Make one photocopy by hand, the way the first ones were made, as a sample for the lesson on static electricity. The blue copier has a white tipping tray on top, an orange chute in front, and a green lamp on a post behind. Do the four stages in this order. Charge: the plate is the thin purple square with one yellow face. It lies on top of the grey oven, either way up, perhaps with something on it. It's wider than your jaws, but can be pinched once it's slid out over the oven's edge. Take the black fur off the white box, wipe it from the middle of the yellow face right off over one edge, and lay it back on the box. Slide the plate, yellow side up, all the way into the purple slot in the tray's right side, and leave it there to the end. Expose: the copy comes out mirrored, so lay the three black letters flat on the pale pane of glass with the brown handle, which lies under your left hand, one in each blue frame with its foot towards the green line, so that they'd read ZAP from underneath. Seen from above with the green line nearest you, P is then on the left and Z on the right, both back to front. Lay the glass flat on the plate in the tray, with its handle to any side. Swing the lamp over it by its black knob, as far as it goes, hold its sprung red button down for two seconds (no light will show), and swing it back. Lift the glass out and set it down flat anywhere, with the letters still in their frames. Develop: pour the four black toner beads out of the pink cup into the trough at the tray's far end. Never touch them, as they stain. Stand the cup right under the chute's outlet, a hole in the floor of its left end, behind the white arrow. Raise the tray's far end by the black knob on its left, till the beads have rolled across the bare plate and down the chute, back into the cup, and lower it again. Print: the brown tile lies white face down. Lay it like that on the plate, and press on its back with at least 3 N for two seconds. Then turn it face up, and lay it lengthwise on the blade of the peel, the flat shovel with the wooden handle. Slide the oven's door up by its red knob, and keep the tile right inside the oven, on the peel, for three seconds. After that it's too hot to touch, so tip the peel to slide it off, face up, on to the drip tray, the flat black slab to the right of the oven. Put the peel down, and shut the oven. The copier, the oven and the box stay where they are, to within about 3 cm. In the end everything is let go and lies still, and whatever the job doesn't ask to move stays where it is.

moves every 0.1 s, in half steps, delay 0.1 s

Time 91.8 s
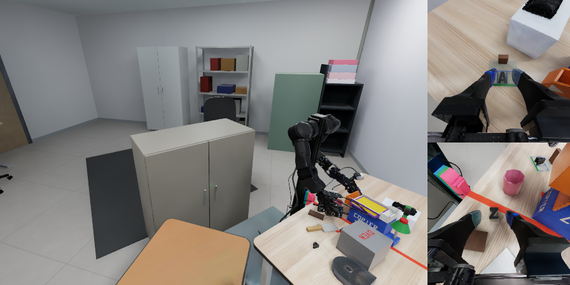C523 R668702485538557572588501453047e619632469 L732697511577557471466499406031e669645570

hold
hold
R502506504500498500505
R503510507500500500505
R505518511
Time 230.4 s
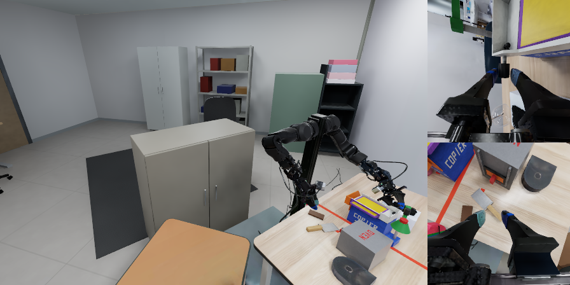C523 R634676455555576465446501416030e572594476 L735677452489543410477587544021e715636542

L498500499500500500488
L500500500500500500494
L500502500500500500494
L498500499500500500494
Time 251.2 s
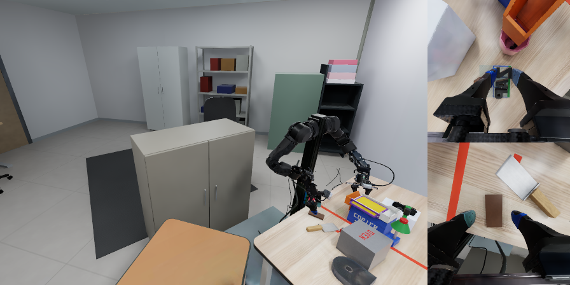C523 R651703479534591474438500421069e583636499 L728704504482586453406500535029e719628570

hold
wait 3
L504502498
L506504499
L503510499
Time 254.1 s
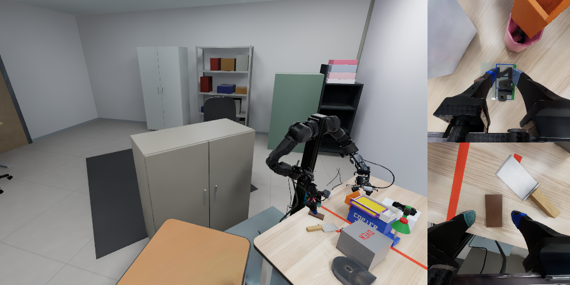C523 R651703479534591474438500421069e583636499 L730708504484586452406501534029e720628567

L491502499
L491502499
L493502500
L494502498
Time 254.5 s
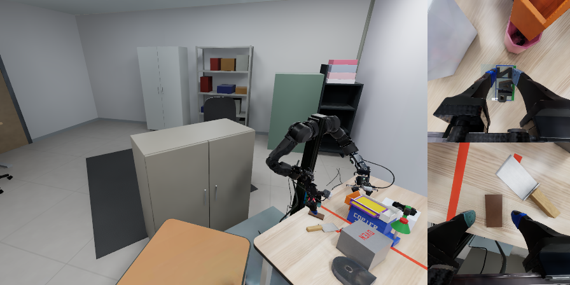C523 R651703479534591474438500421069e583636499 L729708504484586452406501534029e720629567

L496502499
L494502501
L494502501
L494502501
L496502502
L496502502
L496502502
L494502501
L496502502
hold
R500506500 L497502501500502500514
R500510500 L497502501500500500511
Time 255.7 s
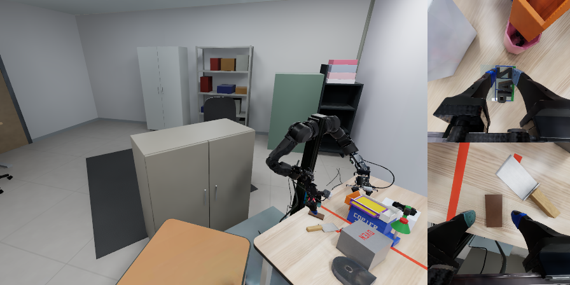C523 R651704479533591474438500421069e583636499 L729708504484586452406501534033e720629567

R499520502 L496502499500500500506
R501524503 L496500499
R499530502e511512522 L497496501
R501532503e513514524 L494492501
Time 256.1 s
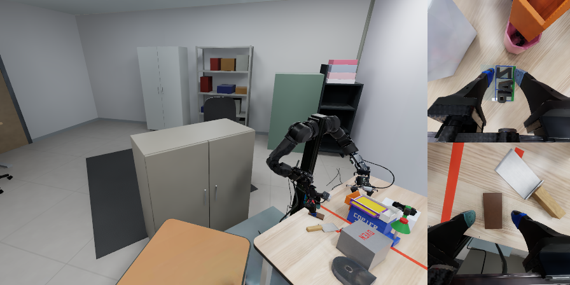C523 R651708480534591474439500421069e584637500 L729708503484586452406501534040e721628567

R497520501 L496480502e515480506
R496508499 L499472504e518472510
L502478504
L499480497
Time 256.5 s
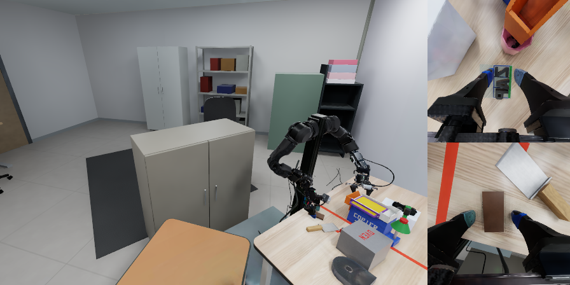C523 R651710480533591474438500421069e585638502 L728704504483586452406501534040e722625568

L500480500
L503480499
L503482499
L504480498
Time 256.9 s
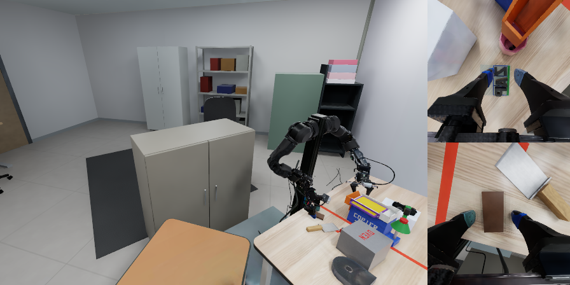C523 R651710480533591474438500421069e585638503 L727701504483586453406500535040e723623570

Re504502512 L506480499
Re503502514 L504482498
L504486498
L504492498e507488497
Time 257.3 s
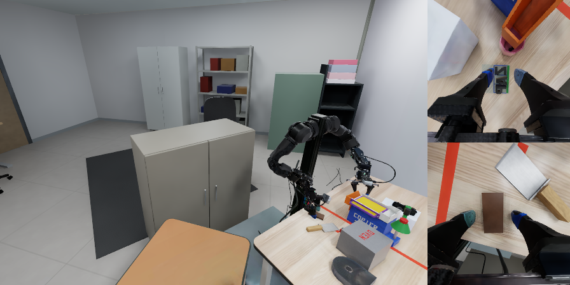C523 R651710479534590474438500421069e586638504 L727698504483586453406500535040e724621571

L506496499e508490496
hold
hold
hold
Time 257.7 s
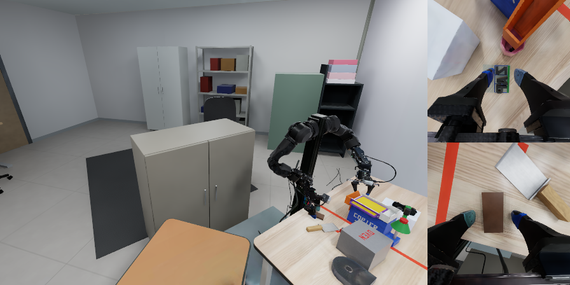C523 R651710479534590474438500421069e586638504 L728698504483587453406501535040e725620570

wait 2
R501500503499500502494
R501500503499500502494
R502500501500500500488
R500500500500500500488
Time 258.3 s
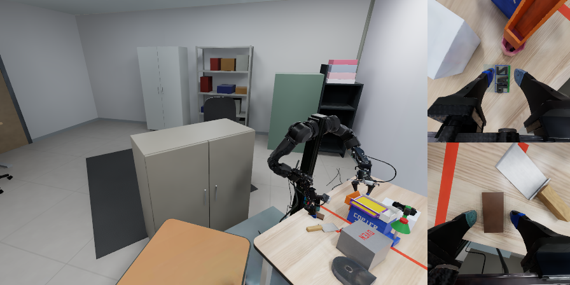C523 R651710479533590473438500421060e586639504 L728698504483586453406501534040e725620570

R500500500500500500488
R500500500500500500488
R500500500500500500488
R500500500500500500488
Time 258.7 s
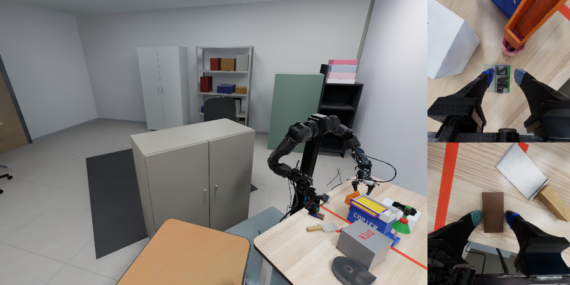C523 R651710479533590473438500421042e586639504 L728698504483586453406501534040e725620570

R500500500500500500488
R500500500500500500488
R500500500500500500494
R500500500500500500494
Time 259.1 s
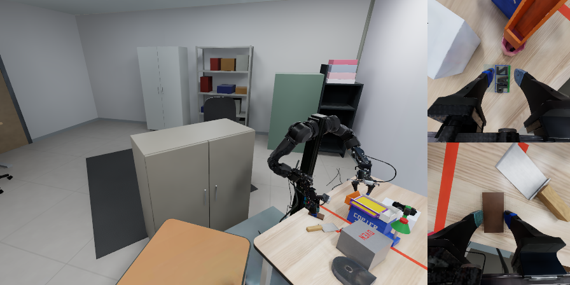C523 R651710479533590473438500421040e586639504 L728698504483586453406501534040e725620570

R502500501500500500494
R502500501500500500504
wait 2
R499496502 L499486497502500501500
R500490500 L501474496503498499500
R500472500 L504454488
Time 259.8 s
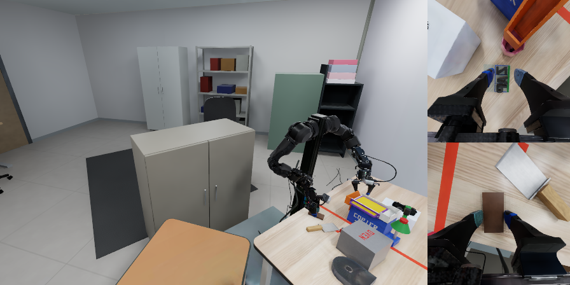C523 R651710480533591474438500421040e585638504 L728696504483587454406500534040e725618571

R501456498 L504440483501498498500
R515432489 L508420479499496497500
R529412476499498497500 L506412477499496497500
R545398460496496495500 L506410477499496497500
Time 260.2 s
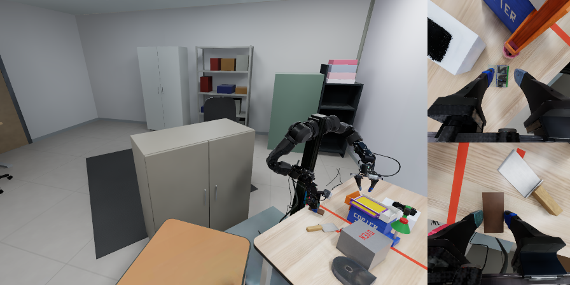C523 R652699480531592477439501421040e585638502 L729682501485588455405500531040e727613573

R551394450495498494500e530516477 L506410477499496497500
R548408455495498494500e537520482 L503444485
R544420465496498492500 L501480491
R536428469
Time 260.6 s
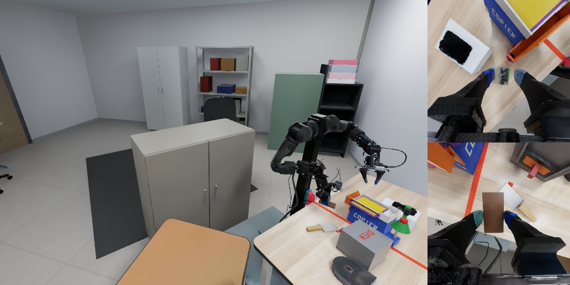C523 R660682473532592476440500420040e590640496 L730670498488588454404501529040e728609574

R526452477
R530454477
R532446478
R546430469496498495500
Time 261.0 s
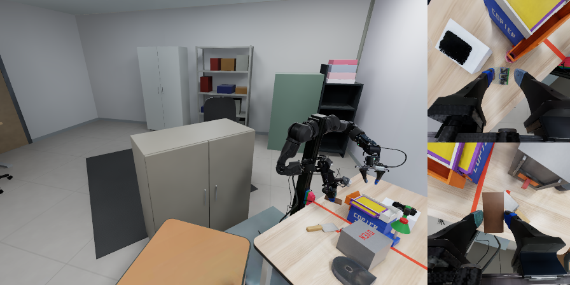C523 R665672469532592476441500420040e596640489 L730670498488588454404501529040e728609574

R528456478
R536476476493498500500
R558488489
R571482481497496498500
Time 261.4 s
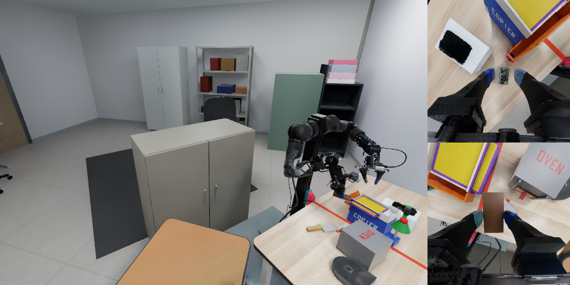C523 R674666466533591476441500419040e605637477 L730670498488588454404501529040e728609574

R572490484
R573500492
R577506495498498499500
R546502493
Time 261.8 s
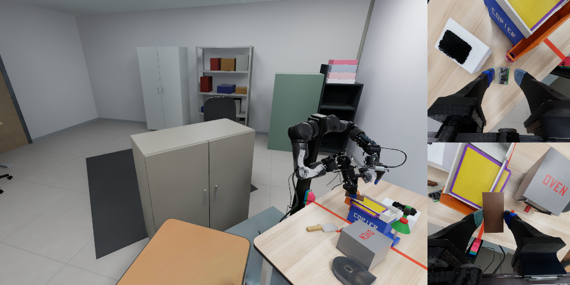C523 R688666465534591477443501418040e618636473 L730670498488588454404501529040e728609574

R545502492
R556504493
R562502494
R546502493498498499500
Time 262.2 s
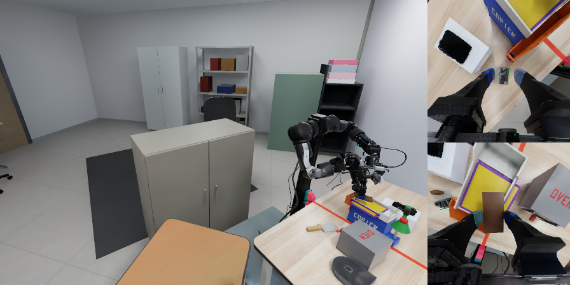C523 R698668464535591477443501418040e627636474 L730670498488588454404501529040e728609574

R526500494
R521504495
R522508496
R521508498
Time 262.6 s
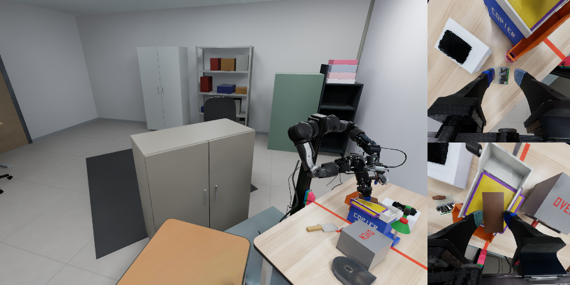C523 R703669463535591476443500418040e632635475 L730670498488588454404501529040e728609574

R518506498
R517506497
R517504497
R517504497
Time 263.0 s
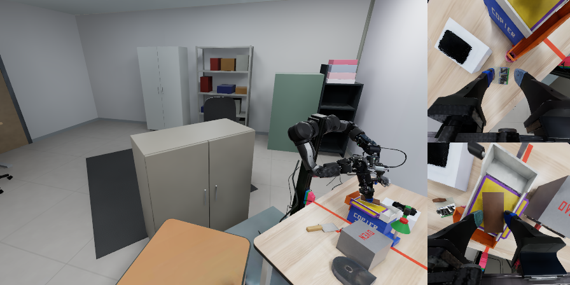C523 R706671463534591476443500418040e634635476 L730670498488588454404501529040e728609574

R517504497
R511502498
R507498497
R504494498
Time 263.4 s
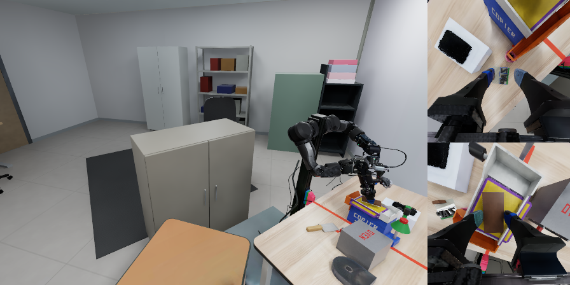C523 R707673463534591476443500418040e636635477 L730670498488588454404501529040e728609574

R504494498
R504494498
R504496498
R504496498
R504494498
R504494498
R504494498
R504494498
R504494498
R503496499
hold
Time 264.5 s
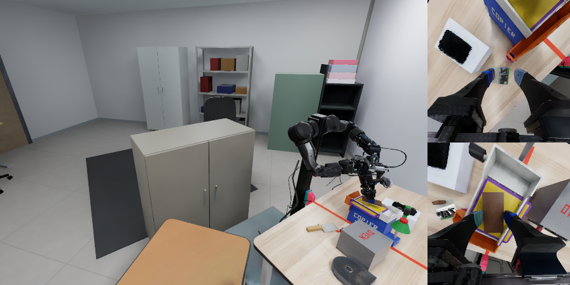C523 R707672463534591476443500418040e636635477 L730670498488588454404501529040e728609574

hold
R503502502499496497500
R503504502
R501512503
R498518503
R496516502
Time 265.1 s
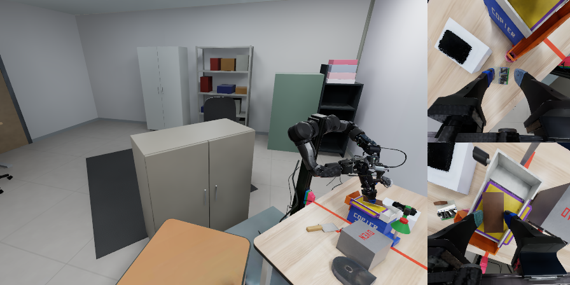C523 R709673463537590476445500416040e636635477 L730670498488588454404501529040e728609574

R496516502
R498518503
R498520503
R498516503
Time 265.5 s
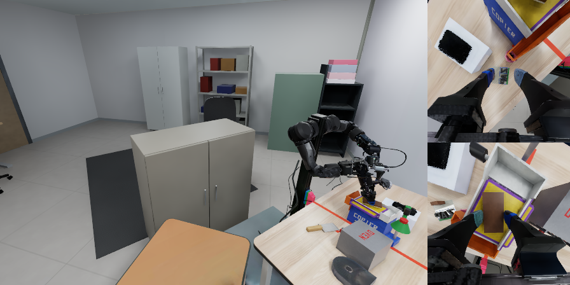C523 R708675463537590476445500416040e635636478 L730670498488588454404501529040e728609574

R498508503
R498506503
R498504503
R498504503
R498504503
R498504503
R499504502
R499504502
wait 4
R498502499500500500514 L500500500500500500494
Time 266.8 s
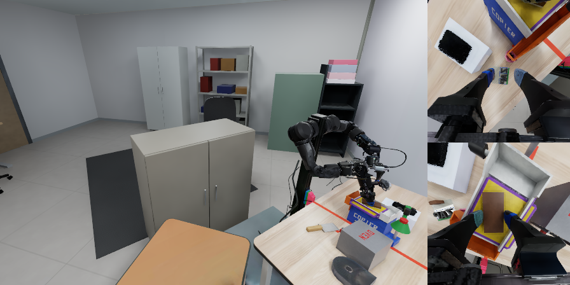C523 R708676463536590476445500416040e635636479 L730670498488588454404501529040e728609574

R500500500498500499511 L500500500500500500494
R500500500500500500506 L500498500500500500488
L500500500500500500488
L500500500500500500488
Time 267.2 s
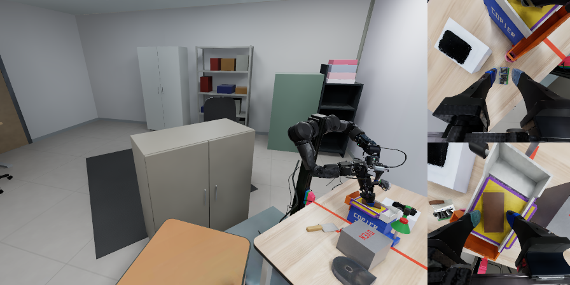C523 R708676463537590476445500416050e635636479 L730670498488588454404501529025e728609574

L500500500500500500488
L502500501500500500488
L500500500500500500491
L501500498500500500493
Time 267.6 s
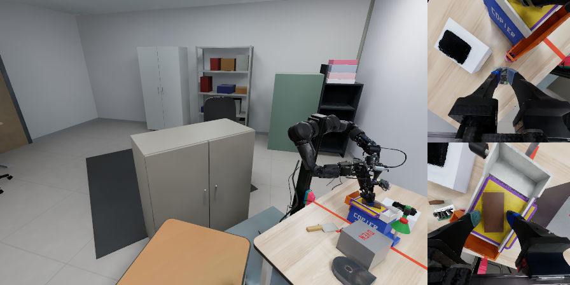C523 R708676463537590476445500416050e635636479 L730670498488588454404501529007e728609574

L500500500500500500495
hold
hold
hold
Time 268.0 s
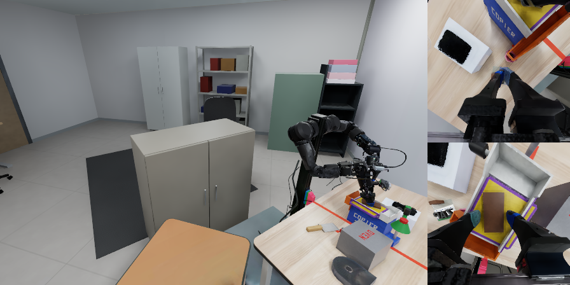C523 R708676464537590476445500416050e635636478 L730671498488588454404501529000e728609574

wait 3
R498496499
R500492500
R500474500
R501456498
R475456495495500494500 L494498488503504499500
R445468491492500490500 L485496475503506499500
